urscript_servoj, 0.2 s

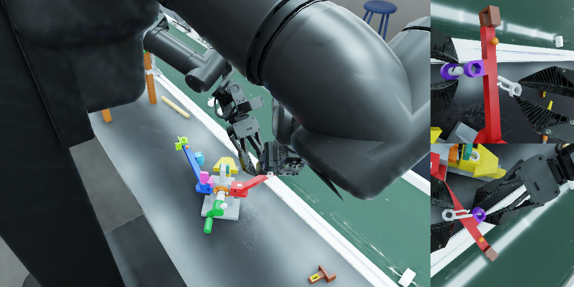R joints -13 -77 60 -126 -47 30 0, 263 -212 123, 27 42 -86, 82 -57 -2, 19. L joints -31 19 -76 -77 9 17 -30, 295 -148 43, -3 -72 -69, -100 7 -2, 25. Camera -169 -601 717, 42 62 -66, 83 -56 0
servoj([-0.2245, -1.3463, 1.0424, -2.2037, -0.8123, 0.5214, -0.0086]) # right
rq_move(204) # right
servoj([-0.5456, 0.3247, -1.3347, -1.3408, 0.1612, 0.2886, -0.5182]) # left
rq_move(188) # left

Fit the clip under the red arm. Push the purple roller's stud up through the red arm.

rq_move(255) # right
servoj([-0.5504, 0.3043, -1.3373, -1.3275, 0.1577, 0.2982, -0.5158]) # left
rq_move(255) # left
